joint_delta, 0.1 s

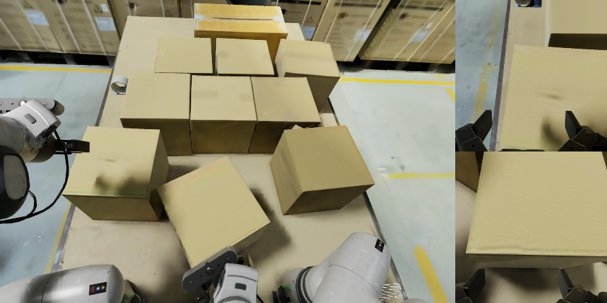R joints 46 -75 60 -166 28 115 37, 64 -26 263, 55 3 -83, 42 -87 25, 89. L joints 8 -64 4 -163 -2 127 11, 346 377 397, 49 0 -87, 1 -100 0, 89. Camera -29 17 971, 53 -10 -84, -6 -100 8

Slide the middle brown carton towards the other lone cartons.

R505538566472548558518500
